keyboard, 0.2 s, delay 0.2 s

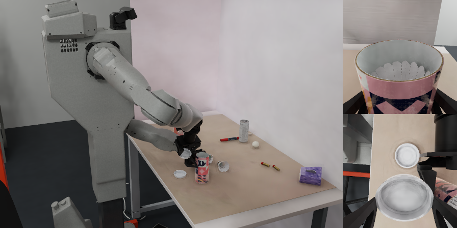R 69 770 1561, -17 93 32, 89 0 45, 66. L 155 848 1581, 45 6 -89, -89 0 -45, 68. Camera 941, 0 34 94, 100 0 0

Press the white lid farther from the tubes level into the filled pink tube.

R> d23 r7 w1 i1 e1 x3 L> x7
